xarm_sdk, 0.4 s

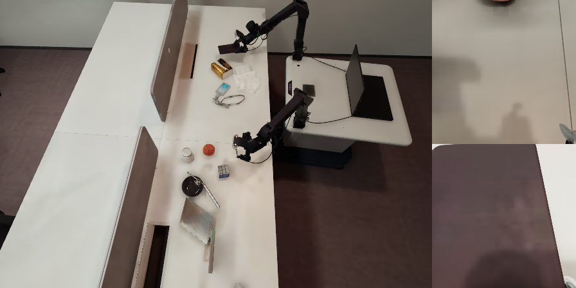R 473 -238 103, 76 20 -62, 24 -97 -2, 86. L 369 590 100, 58 -5 -81, 0 -100 6, 87. Camera 421 1155 1258, 6 -45 -89, -99 -14 0
right.set_servo_cartesian([473.4, -238.2, 102.8, -178.4, -52.0, 12.8])
right.set_gripper_position(837)
left.set_servo_cartesian([368.9, 589.7, 100.4, 175.5, -35.3, 2.8])
left.set_gripper_position(843)

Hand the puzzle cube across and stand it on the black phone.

right.set_servo_cartesian([508.4, -267.7, 62.1, -180.1, -53.4, 13.4])
right.set_gripper_position(445)
left.set_servo_cartesian([382.4, 653.0, 89.1, 177.9, -34.2, 15.6])
left.set_gripper_position(850)
